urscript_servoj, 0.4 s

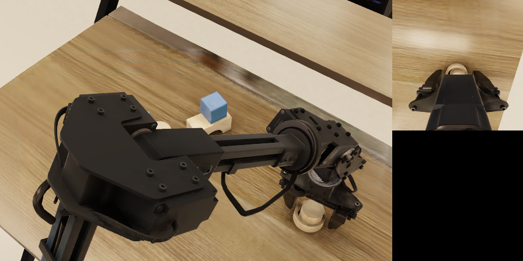R joints -16 27 6 7 50 -28, 377 -99 33, 13 0 -99, 12 -99 1, 49. Camera 33 -175 585, 49 39 -78, 62 -79 0
servoj([-0.2807, 0.4675, 0.0985, 0.1185, 0.8662, -0.4887])
rq_move(9)

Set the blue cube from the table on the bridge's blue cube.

servoj([-0.1710, 0.3345, 0.0874, 0.0762, 1.0179, -0.3646])
rq_move(2)
